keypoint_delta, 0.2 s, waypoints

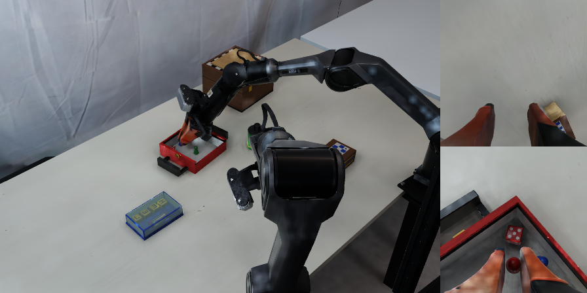R -97 821 1050, -62 77 -15, -22 1 98, 8. L 117 759 781, 14 90 41, -30 -36 88, 26. Camera 870, 0 63 78, 100 0 0

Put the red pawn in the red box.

R498513500498500508501500493 L500500500499499504501502496
